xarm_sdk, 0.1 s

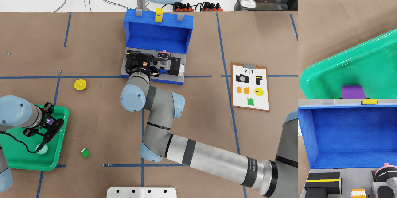R 616 -8 89, 76 -11 -64, -14 -99 0, 21. L 370 393 62, 13 22 -97, -87 50 0, 36. Camera 186 -24 821, 35 0 -94, 0 -100 0
right.set_servo_cartesian([615.8, -8.4, 89.1, 179.7, -50.0, -7.6])
right.set_gripper_position(200)
left.set_servo_cartesian([370.1, 392.6, 61.7, 179.8, 14.9, -120.0])
left.set_gripper_position(353)

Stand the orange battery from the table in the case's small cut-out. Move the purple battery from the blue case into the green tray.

right.set_servo_cartesian([614.0, -5.7, 89.0, 179.9, -50.0, -7.6])
right.set_gripper_position(0)
left.set_servo_cartesian([370.2, 392.7, 58.4, 179.8, 14.8, -120.0])
left.set_gripper_position(3)
